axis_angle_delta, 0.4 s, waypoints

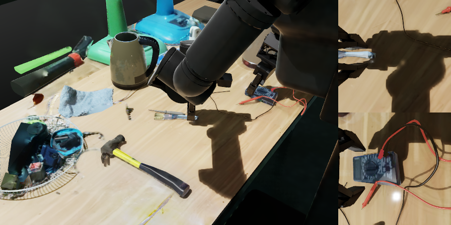R 221 -332 27, 26 0 -96, 0 100 0, 81. L 325 -44 25, 1 0 -100, -57 82 0, 34. Camera -204 769 766, 49 -63 -61, -79 -61 1

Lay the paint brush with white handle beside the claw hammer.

right position: -0.3 0.0 3.2; rotation: 0.00 1.00 0.06 0.1; gripper: 8.1
left position: -0.1 -0.1 -1.0; rotation: 0.40 -0.24 -0.88 0.2; gripper: 3.2
